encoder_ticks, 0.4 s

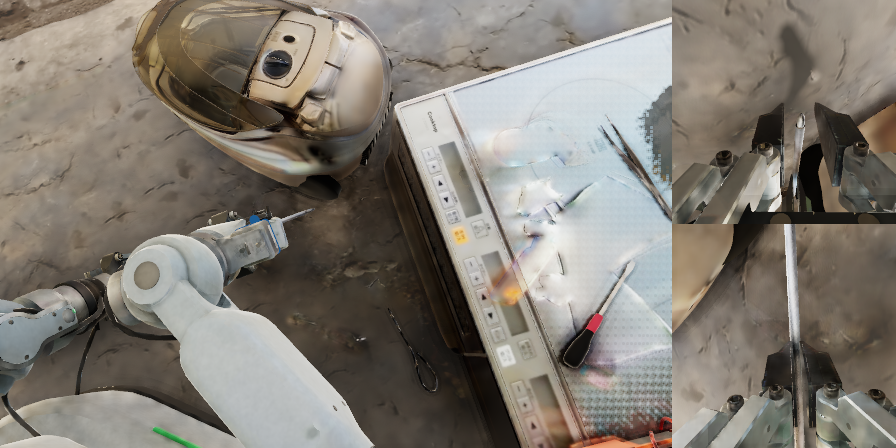R joints -51 83 -39 86 95 29 68, 319 104 79, 37 9 -93, -71 -62 -34, 6. L joints 61 -30 49 -108 150 -22 37, 232 203 79, 54 -16 -82, 71 62 34, 20. Camera 217 -133 864, 20 15 -97, 36 -93 -7
1473,2996,1607,3022,3128,2382,2818,6,2742,1711,2603,819,3759,1803,2464,20

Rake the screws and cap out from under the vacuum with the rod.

1473,2996,1607,3022,3128,2382,2818,0,2702,1697,2626,815,3733,1779,2468,15
